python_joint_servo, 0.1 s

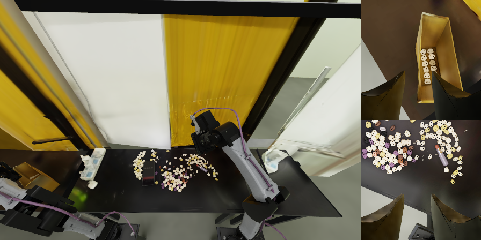R joints 35 104 127 -84 2 9, 308 -94 297, 42 25 -87, 44 -90 -5, 34. L joints 75 102 90 -22 16 10, 171 787 230, 48 70 -53, 83 -56 0, 34. Camera -48 -1 881, 69 1 -72, 3 -100 1
right.servo_j([0.608, 1.822, 2.218, -1.459, 0.032, 0.160])
right.gripper.move(0.034)
left.servo_j([1.306, 1.772, 1.572, -0.382, 0.280, 0.179])
left.gripper.move(0.034)

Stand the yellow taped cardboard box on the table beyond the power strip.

right.gripper.move(0.035)
left.servo_j([1.307, 1.754, 1.599, -0.384, 0.295, 0.190])
left.gripper.move(0.035)
